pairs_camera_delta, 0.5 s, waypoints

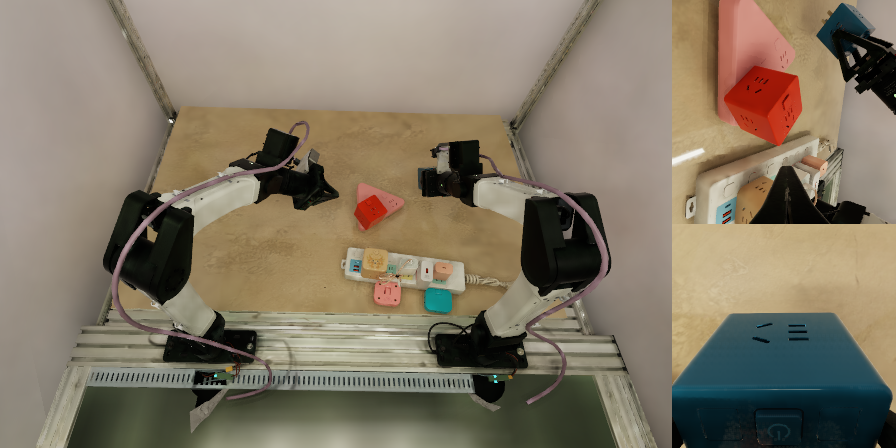R 267 -120 954, -12 -19 97, 99 -11 10, 62. L -4 -72 835, 78 14 62, 60 -46 -65, 0. Camera 838, 2 -51 -86

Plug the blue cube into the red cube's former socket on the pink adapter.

R: position x=-43 y=+3 z=-36 rotation rx=-14.5 ry=-1.7 rz=-14.0 grip=-40 | L: position x=+0 y=+0 z=+0
